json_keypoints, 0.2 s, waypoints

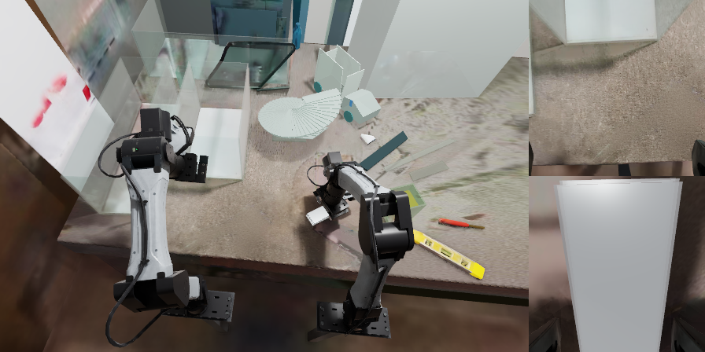R 342 -160 22, 1 0 -100, -84 -54 -1, 68. L 277 270 303, 46 -2 -89, -1 -100 2, 98. Camera -127 35 937, 54 3 -84, 9 -100 2
{"right": {"points": [341.3, -160.4, 141.8, 379.5, -136.2, 22.2, 305.2, -184.0, 21.4]}, "left": {"points": [221.7, 272.4, 409.8, 275.9, 210.6, 304.3, 277.4, 328.8, 302.1]}}

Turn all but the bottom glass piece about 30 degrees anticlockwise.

{"right": {"points": [341.5, -161.3, 137.6, 378.4, -137.5, 17.6, 304.7, -184.9, 17.5]}}
